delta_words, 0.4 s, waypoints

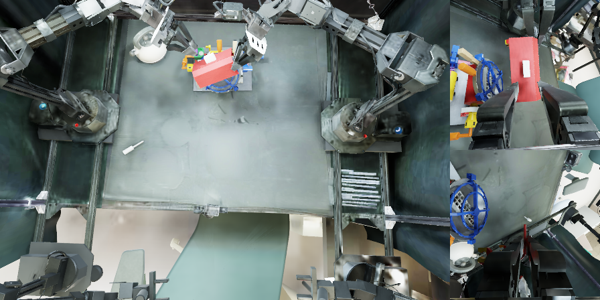R 29 737 379, -58 70 -42, -4 -54 -84, 2. L -85 727 422, 82 46 -34, -4 -54 -84, 26. Camera 1016, 0 98 18, 100 0 0

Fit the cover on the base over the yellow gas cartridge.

R right 60 up 58 away 30 tipnear 15 cw 5 tipleft 4 close 2 L left 24 down 87 away 94 tipnear 5 ccw 7 tipleft 10
